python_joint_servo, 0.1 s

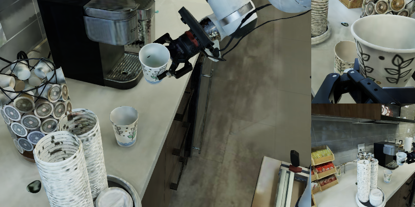R joints 25 2 -66 -128 74 105 32, 537 -167 225, 61 67 -41, 79 -52 32, 74. Camera 206 526 763, 32 -68 -66, -91 -42 0
arm.servo_j([0.435, 0.038, -1.149, -2.230, 1.286, 1.830, 0.556])
arm.gripper.move(0.074)

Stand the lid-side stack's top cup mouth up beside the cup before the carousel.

arm.servo_j([0.279, 0.384, -1.069, -2.107, 1.478, 1.564, 0.561])
